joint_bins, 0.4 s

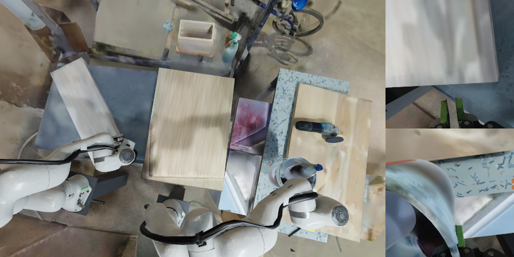R joints -51 20 -13 -96 7 117 25, 310 -890 249, 4 0 -100, -100 0 -4, 8. L joints 5 5 -53 -147 20 125 -101, 258 80 82, -9 42 -90, 60 -70 -39, 12. Camera 368 -353 1287, 13 3 -99, 25 -97 0

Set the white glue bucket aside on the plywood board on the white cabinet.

110 158 110 160 143 128 175 0 113 155 138 132 156 126 92 32
